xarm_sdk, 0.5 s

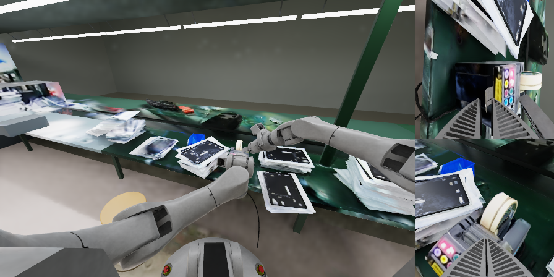R 512 -179 150, 68 32 -66, 43 -90 0, 0. L 424 -142 119, 79 -20 -57, 55 -15 82, 16. Base. Camera -244 25 614, 89 0 -45, 0 -100 -1
right.set_servo_cartesian([511.6, -179.1, 149.8, 180.0, -48.8, 25.5])
right.set_gripper_position(0)
left.set_servo_cartesian([423.9, -142.3, 118.9, 124.9, -0.2, 75.4])
left.set_gripper_position(110)
base.move(0.0, 0.0, 0.0)

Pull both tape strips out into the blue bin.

right.set_servo_cartesian([507.7, -177.3, 143.9, 180.3, -48.1, 25.6])
left.set_servo_cartesian([429.8, -142.5, 113.7, 125.0, -0.3, 75.6])
left.set_gripper_position(114)
base.move(0.0, 0.2, 0.0)
